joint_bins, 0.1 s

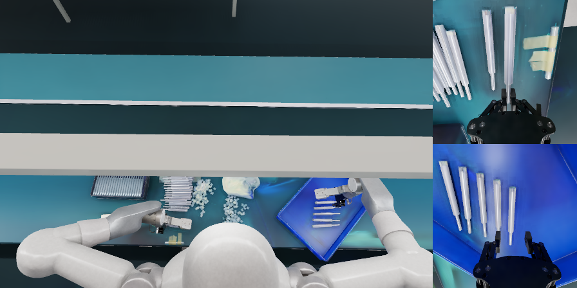R joints -62 104 29 -79 10 -8 59, 338 -544 70, 0 0 -100, 100 6 0, 40. L joints 69 111 -29 -132 -21 47 -36, 219 271 45, 0 1 -100, -100 10 0, 6. Camera 67 26 1244, 43 0 -90, 1 -100 0

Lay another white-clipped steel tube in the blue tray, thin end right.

129 127 128 127 127 128 129 150 128 128 128 128 128 128 128 0
